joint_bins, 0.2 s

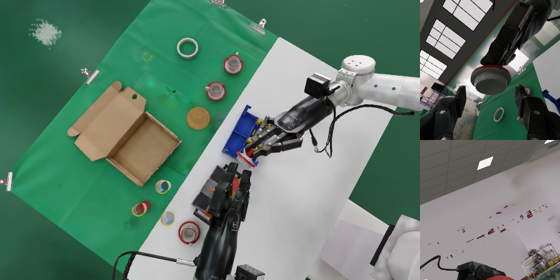R joints 15 35 -111 73 153 -72 -5, 343 -15 394, 37 90 22, 83 -22 -51, 16. L joints -18 -54 111 -87 -147 62 69, 345 42 386, 29 -95 -9, -62 -12 -77, 57. Camera 402 84 886, 8 -13 -99, -83 -55 0

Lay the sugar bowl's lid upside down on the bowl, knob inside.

128 128 128 128 128 128 128 0 125 131 131 126 131 124 126 127
